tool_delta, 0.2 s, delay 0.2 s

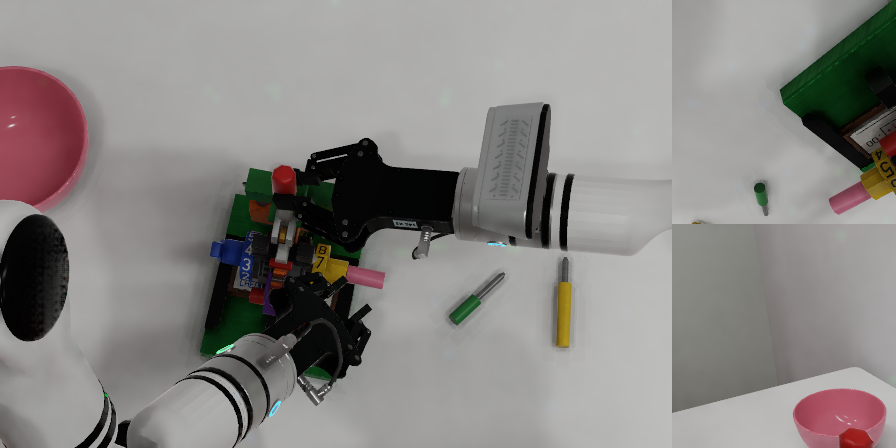R -36 845 296, -95 25 17, 20 11 97, 18. L 8 917 220, 44 72 53, -65 -16 75, 26. Camera 1035, 0 95 30, 100 0 0

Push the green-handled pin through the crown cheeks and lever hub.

R500500500500500500482 L491466535504498491501
